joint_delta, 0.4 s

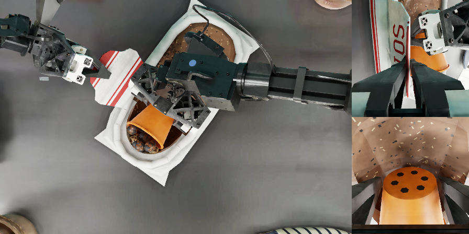R joints -10 30 -3 20 57 106, 25 27 47, -26 16 -95, -59 -81 2, 57. L joints 37 -11 53 -75 39 34, 94 137 129, -20 -74 -64, -36 -55 75, 1. Camera 3 0 868, 1 0 -100, 1 -100 0

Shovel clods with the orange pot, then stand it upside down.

R454480562667465350459 L500500500500500500499
